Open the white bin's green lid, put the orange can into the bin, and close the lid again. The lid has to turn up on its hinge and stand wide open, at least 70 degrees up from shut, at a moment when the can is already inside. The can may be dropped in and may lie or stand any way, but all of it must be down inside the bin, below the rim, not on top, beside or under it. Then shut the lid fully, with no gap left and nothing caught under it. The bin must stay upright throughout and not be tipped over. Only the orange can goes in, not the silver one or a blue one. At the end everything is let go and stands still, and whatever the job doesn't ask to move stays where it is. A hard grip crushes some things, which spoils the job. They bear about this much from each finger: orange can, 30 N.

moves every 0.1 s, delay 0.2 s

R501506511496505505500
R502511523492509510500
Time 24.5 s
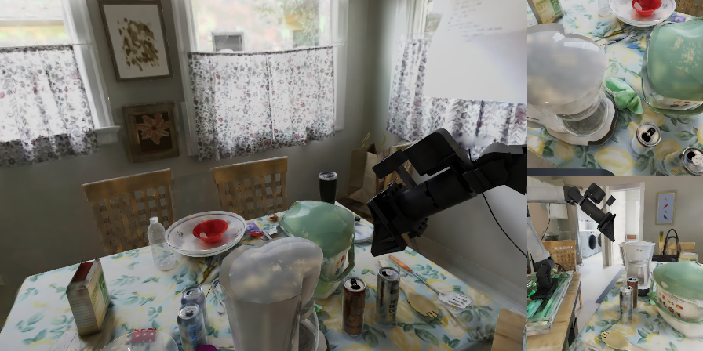C520 R553592386442565548565502576074

R505520530487513513500
R505533527482513513500
R503545523478512512500
R502548522477512513500
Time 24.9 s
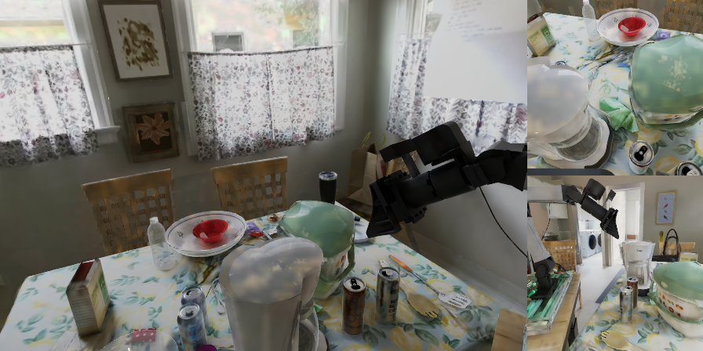C520 R553588396438556555572511569074

R502546522477512514500
R502544522477512514500
R502544522476512515500
R502545522476512515500
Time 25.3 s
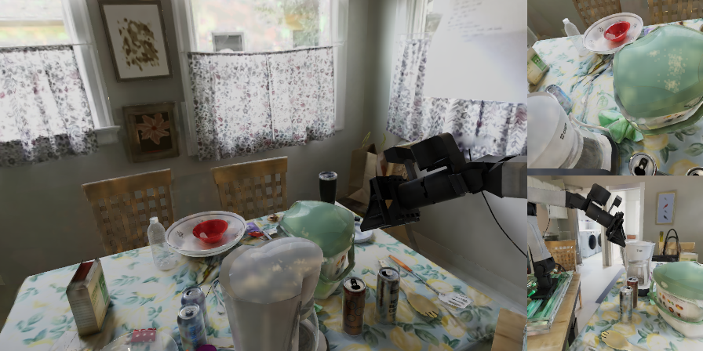C520 R555594407437552558577532555074

R503545522476513515500
R503545521476513516500
R504545521476513516500
R504546521476514516500
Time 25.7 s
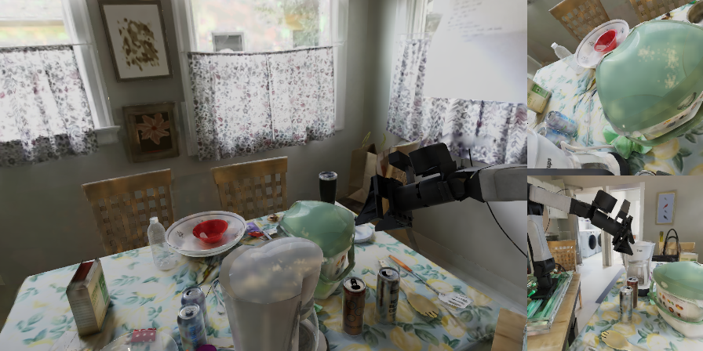C520 R555600419436549560576553538074

R504546521476514516500
R504546521475514517500
R504540510479510512500
R504538509480509511500
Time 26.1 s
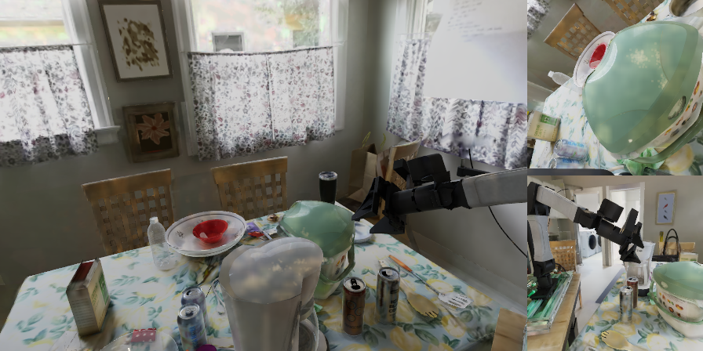C520 R556605430437545563569570519074

R502533510483508511500
R503535512483508510500
R504532507485506507500
R503526506487506506500
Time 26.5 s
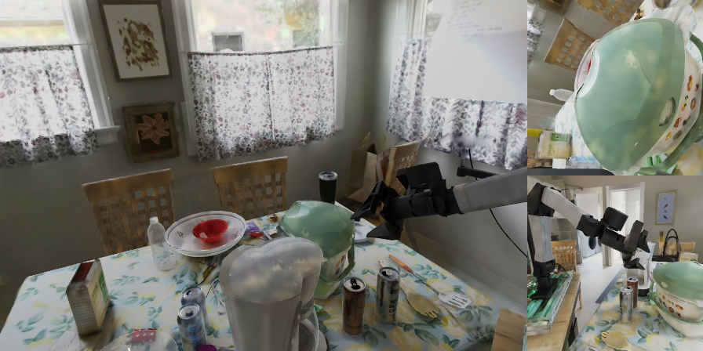C520 R557611436437544564560580504074

R502520507490505506500
R502521508491505506500
R503522508491505505500
R503521508491504505500
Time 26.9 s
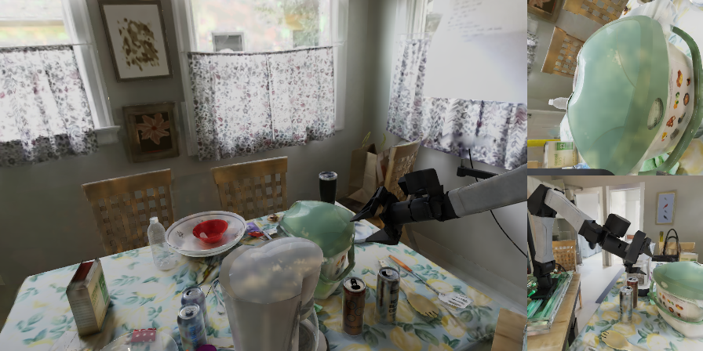C520 R557614439438545564555583494074

R502520507491504505500
R502519508491504505500
R502516507492503504500
R501514505494502503500
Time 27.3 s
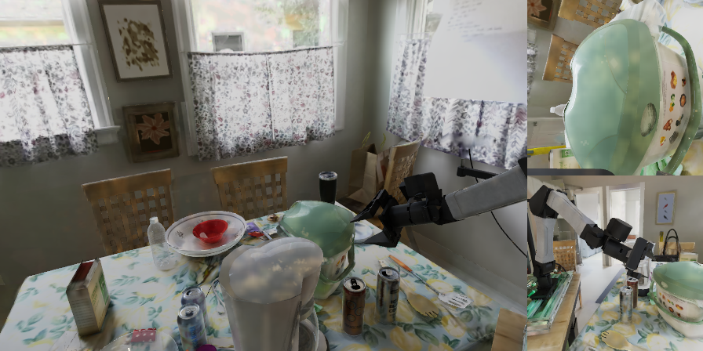C520 R558617441439545565551585488074

R501512503495501502500
R501513502496501501500
R501514501496500500500
R501514501496500500500
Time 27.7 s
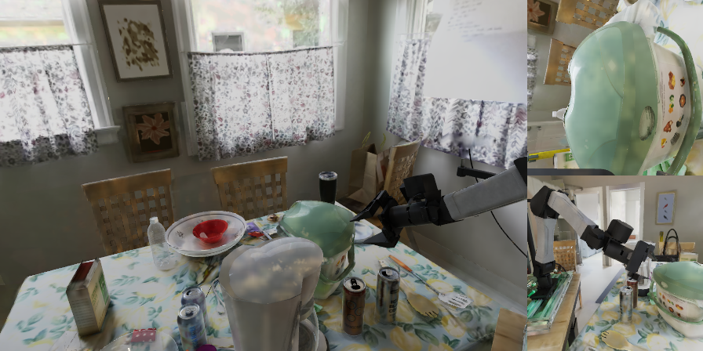C520 R558617442439545565548586485074

R502513500496500500500
R502507500
R501503500
hold
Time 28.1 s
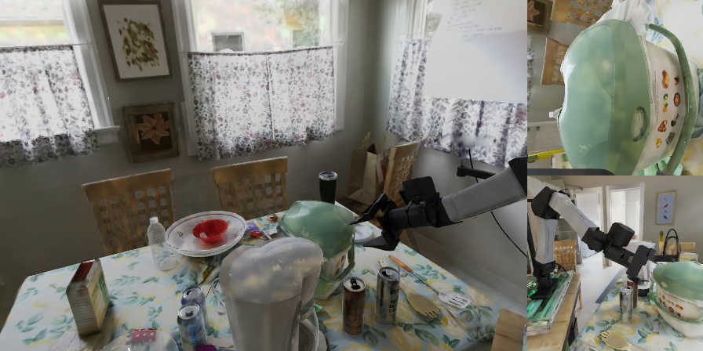C520 R558620443439547564548586483074

hold
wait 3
R494507504498502504500
R489514508495504507500
R485520510493505510500
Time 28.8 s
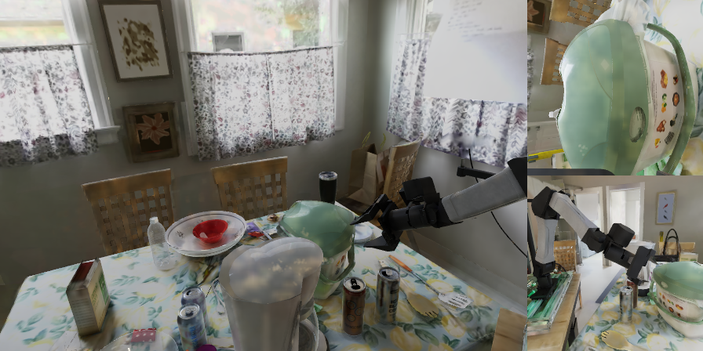C520 R558620443439547564547586482074

R483521510491506511500
R482514508494505511500
R481507506496504511500
R482501505499503509500
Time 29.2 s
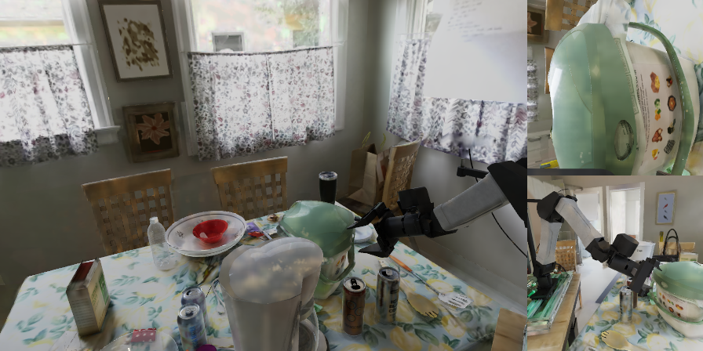C520 R556627447439545565538589474074

R483500504500502508500
R484499504501502507500
R484499503501501507500
R486499502501501506500
